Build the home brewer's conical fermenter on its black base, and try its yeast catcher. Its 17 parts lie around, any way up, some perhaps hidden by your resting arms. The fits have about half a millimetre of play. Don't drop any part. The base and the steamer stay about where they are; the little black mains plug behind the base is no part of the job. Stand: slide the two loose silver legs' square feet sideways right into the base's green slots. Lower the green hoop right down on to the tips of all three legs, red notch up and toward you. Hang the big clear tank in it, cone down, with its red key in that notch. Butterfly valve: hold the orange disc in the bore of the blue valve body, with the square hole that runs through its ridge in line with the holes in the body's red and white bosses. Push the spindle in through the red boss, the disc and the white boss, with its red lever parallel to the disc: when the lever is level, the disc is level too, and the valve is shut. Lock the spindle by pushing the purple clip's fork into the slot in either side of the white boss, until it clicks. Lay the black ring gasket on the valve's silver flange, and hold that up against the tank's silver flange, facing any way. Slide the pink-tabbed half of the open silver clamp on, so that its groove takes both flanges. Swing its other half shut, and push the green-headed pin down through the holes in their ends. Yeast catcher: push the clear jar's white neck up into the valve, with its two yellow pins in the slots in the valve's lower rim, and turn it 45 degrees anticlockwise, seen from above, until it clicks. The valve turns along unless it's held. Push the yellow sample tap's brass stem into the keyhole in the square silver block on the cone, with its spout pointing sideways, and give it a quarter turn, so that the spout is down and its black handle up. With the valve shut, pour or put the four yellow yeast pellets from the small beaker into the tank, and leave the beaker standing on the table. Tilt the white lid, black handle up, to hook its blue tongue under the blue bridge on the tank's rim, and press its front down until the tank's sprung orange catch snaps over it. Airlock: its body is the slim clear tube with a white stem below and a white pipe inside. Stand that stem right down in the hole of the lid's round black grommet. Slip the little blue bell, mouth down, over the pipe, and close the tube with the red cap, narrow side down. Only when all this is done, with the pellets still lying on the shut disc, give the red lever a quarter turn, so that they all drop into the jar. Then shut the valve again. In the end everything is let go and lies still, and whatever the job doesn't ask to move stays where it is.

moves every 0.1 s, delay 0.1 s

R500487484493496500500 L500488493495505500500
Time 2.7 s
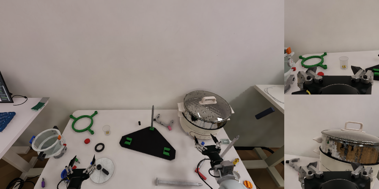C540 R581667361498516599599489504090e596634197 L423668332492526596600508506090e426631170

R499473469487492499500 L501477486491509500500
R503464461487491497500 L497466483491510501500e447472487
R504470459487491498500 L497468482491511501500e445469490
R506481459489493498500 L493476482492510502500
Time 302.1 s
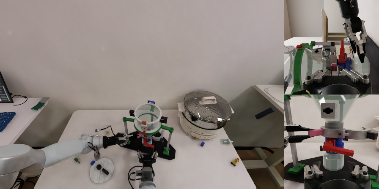C540 R503689358503526596600501497073e573650236 L492669358598500519500600499014e392604289

hold
hold
hold
R506499486500499500460
R512500472501498500460
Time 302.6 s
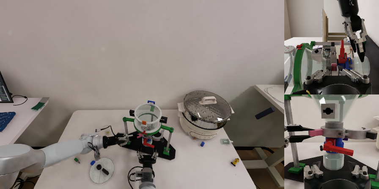C540 R503688356503526596600501497064e575650234 L492669358598500519500600499014e392604289

R510503476500499499460
R518500485500498499460
R527490491502497500467
R538490490502497500480
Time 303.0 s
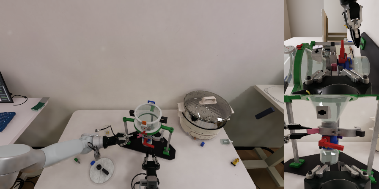C540 R510687349499525597600501500002e584646229 L492669358598500519500600499014e392604289

R541483490502497499500
R542476492503497499500
R521462491503498500500
R499454488502498499500
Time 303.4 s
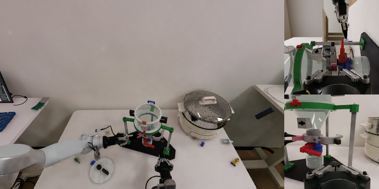C540 R523679345497522598600499504000e597640225 L492669358598500519500600499014e392604289

R489465495e502498494
R494485503e498502497
R499497507
R497497508
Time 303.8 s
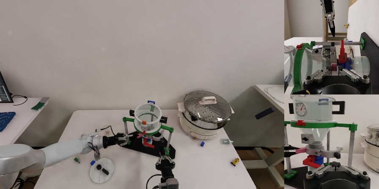C540 R520670344495521598600499506000e599638224 L492669358598500519500600499014e392604289

R498496509
R498496509
R498497507
R499497505
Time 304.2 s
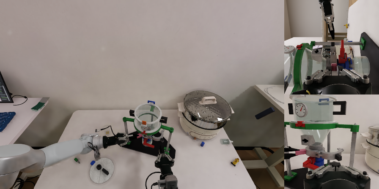C540 R520669347495521598600499506000e598639225 L492669358598500519500600499014e392604289

R499498503
R499499502
R499499502
R499499502
R499498501
R500499501
hold
R504499510
R509499519
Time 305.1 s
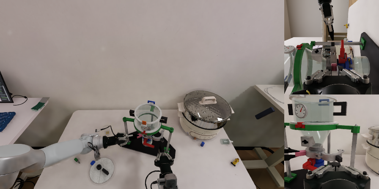C540 R519669348494521598600500506000e598639227 L492669358598500519500600499014e392604289

R510498526
R508499527
R502499528
R498499528
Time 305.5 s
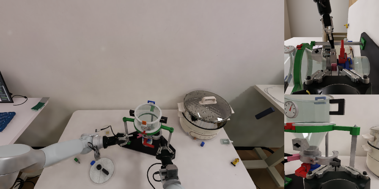C540 R522669358494521598600500506000e597639231 L492669358598500519500600499014e392604289

R494499525
R492498521
R493498515
R493498511
